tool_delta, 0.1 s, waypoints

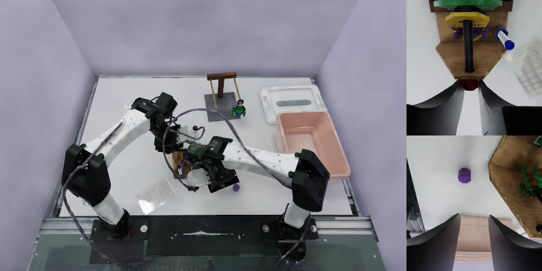R 99 834 335, 15 98 10, -32 -5 95, 40. L -126 823 438, 35 94 -1, -3 0 -100, 22. Camera 948, 0 86 52, 100 0 0

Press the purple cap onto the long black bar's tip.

R498482557505482498501 L500501501499500501478
